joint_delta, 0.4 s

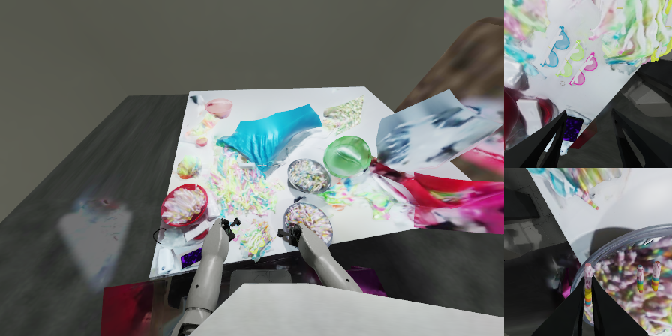R joints 9 -15 22 76 62 -29 58, 334 -193 146, -1 -1 -100, 97 -25 -1, 9. L joints -12 4 -3 -82 -68 39 63, 356 222 187, 0 0 -100, -77 -64 0, 62. Torso joints -65. Base. Camera 159 59 1157, 60 1 -80, 0 -100 -1

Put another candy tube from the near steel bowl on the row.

R451497585474541580521491 L500500500500500500500501 B500500500
